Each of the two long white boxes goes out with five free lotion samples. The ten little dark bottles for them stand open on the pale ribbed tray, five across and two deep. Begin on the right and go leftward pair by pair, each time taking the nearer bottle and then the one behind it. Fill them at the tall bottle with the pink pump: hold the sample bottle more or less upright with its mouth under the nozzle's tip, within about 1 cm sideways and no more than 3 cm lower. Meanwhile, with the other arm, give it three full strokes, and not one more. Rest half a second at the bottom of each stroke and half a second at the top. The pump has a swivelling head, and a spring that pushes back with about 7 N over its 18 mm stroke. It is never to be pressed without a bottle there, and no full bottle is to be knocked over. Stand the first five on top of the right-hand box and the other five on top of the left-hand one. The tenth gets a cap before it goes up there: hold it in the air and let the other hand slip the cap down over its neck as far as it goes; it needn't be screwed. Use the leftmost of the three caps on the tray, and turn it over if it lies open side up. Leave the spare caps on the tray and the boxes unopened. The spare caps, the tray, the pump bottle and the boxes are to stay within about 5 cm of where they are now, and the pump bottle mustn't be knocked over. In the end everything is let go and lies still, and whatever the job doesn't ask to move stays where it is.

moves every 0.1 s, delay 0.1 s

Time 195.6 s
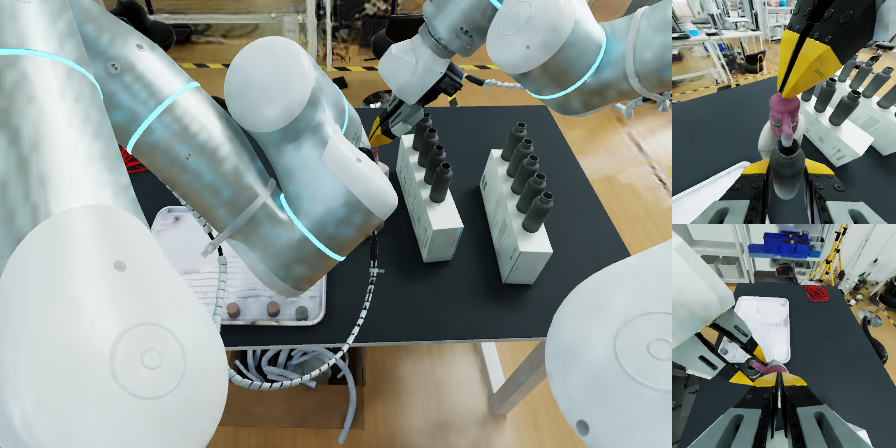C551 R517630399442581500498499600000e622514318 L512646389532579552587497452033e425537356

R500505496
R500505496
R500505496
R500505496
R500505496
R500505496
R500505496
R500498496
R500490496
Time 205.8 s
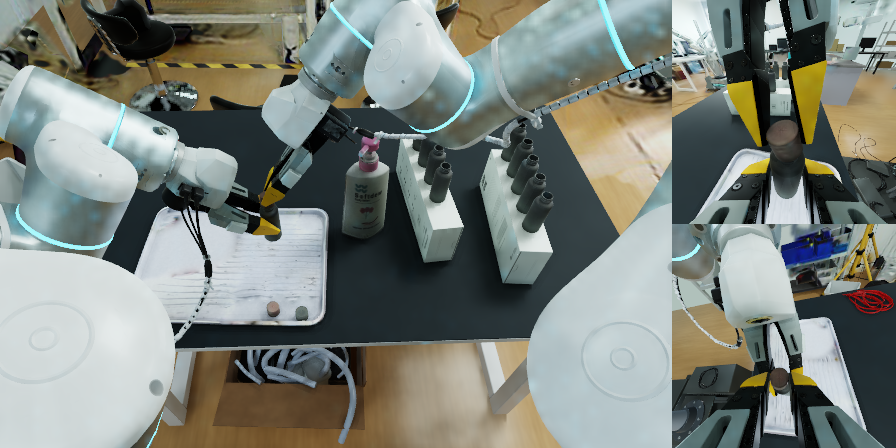C551 R472636371438575477495525597023e600518341 L476650372577563512516499401033e369533287

R500505500
R500503499
hold
hold
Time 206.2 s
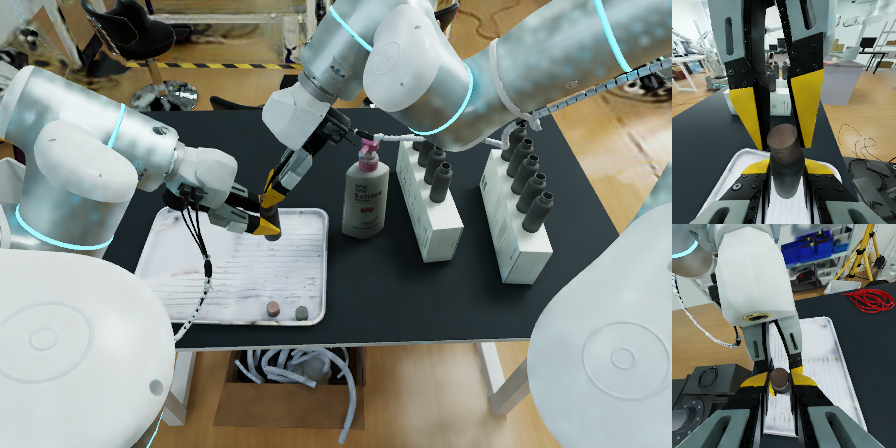C551 R472637371438575477495525597023e599518342 L476650372577563512516499401033e369533287

hold
R500501499503500500490
R500502499507500501490
R501502498510500501490
R501501498510500501490
R501502498512500501490
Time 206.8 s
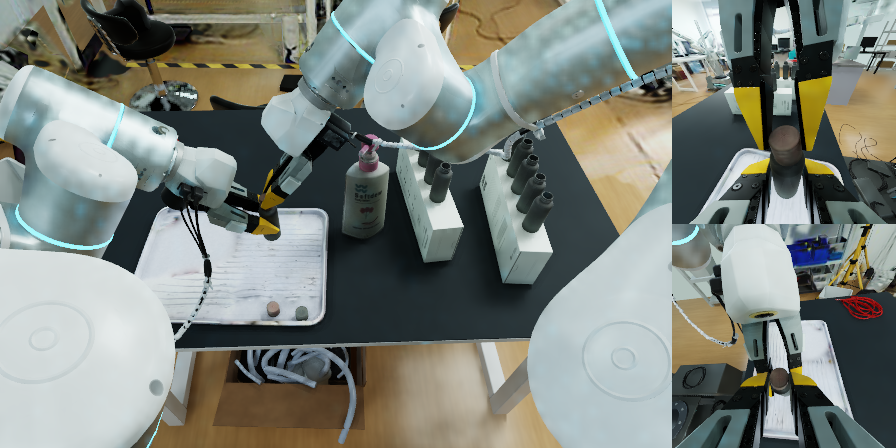C551 R471637371437576487495513599023e599518342 L475650372577563512516499401033e369533287

R502504497514500501490
R502505496509500500490 L501500499
R502507497503500499490 L502500498
R501506499
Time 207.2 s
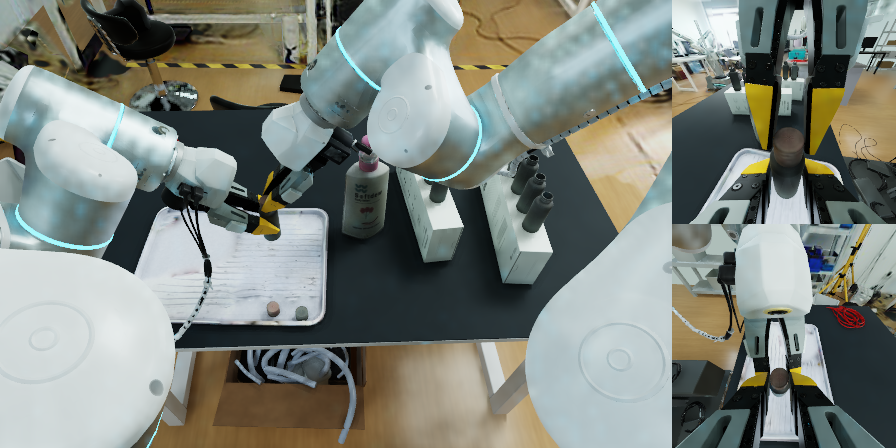C551 R472639371436577497495499600023e598518342 L476650372577563512516499401033e369533287

R501504499501500500490
R500504500
R500504499
R500503500
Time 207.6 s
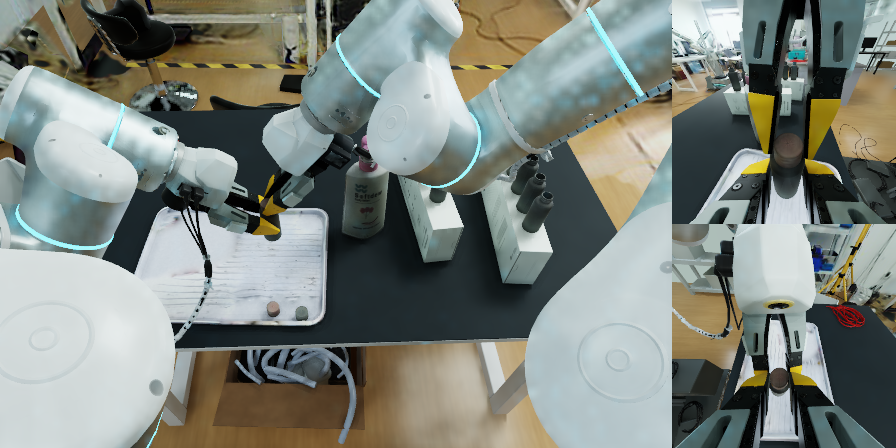C551 R472640370436577498495499600023e598518343 L476650372577563512516499401033e369533287

R501503500
R501502500
R501502500
R501502500
R501502500
R501502500
R501502500
R500501500500500500516
R500501500500500500516
